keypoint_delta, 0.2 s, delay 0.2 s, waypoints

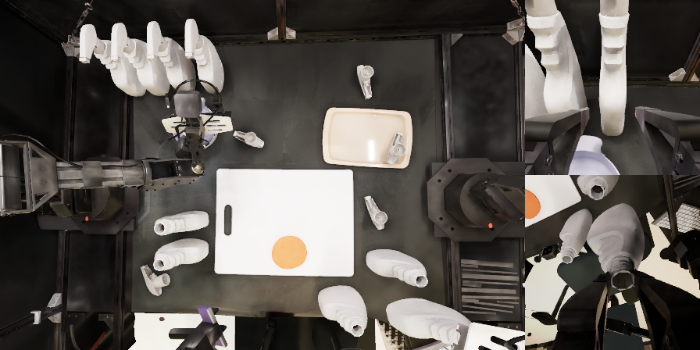R 267 489 -209, -5 99 -14, 93 0 -36, 20. L -189 735 247, 0 41 91, 100 -1 1, 49. Camera 856, -7 100 7, 100 7 0

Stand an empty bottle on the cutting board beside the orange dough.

R486452526515500490478500504 L498500500508500499499500501
